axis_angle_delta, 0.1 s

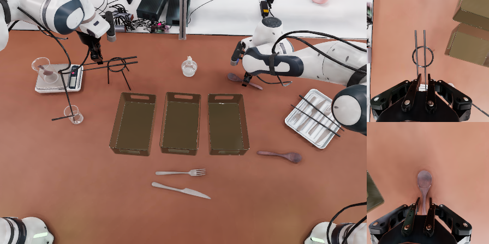R 694 -303 12, 0 1 -100, 92 -39 0, 30. L 665 341 178, 0 0 -100, -98 -22 0, 23. Camera -5 5 961, 45 -1 -89, 1 -100 2

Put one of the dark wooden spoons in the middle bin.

right position: 0.0 0.0 -0.3; gripper: 2.7
left position: 0.0 0.0 0.0; gripper: 2.3
